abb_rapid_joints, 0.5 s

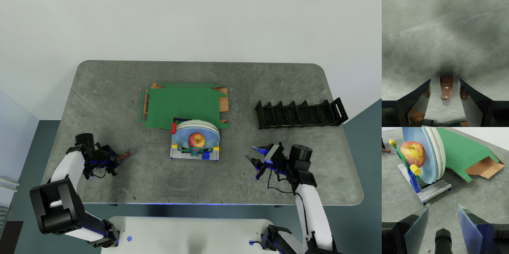R joints -10 68 41 -22 -50 -42, 308 -228 149, 54 67 -51, 78 -63 -1, 39. L joints 17 95 53 -38 24 -110, 311 325 16, 24 -35 -91, 81 59 -1, 39. Camera 15 13 959, 44 -1 -90, 2 -100 2
T_ROB_R: MoveAbsJ [-10.4,67.9,41.1,-21.5,-50.4,-42.2], vmax, fine, tool0;
T_ROB_R: g_MoveTo 39.3;
T_ROB_L: MoveAbsJ [17.3,95.4,53.1,-37.9,24.0,-110.2], vmax, fine, tool0;
T_ROB_L: g_MoveTo 38.7;

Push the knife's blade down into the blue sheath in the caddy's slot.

T_ROB_R: MoveAbsJ [-10.3,67.9,40.9,-21.5,-50.5,-42.2], vmax, fine, tool0;
T_ROB_R: g_MoveTo 39.5;
T_ROB_L: MoveAbsJ [17.2,95.5,53.0,-37.4,24.0,-110.4], vmax, fine, tool0;
T_ROB_L: g_MoveTo 0.0;
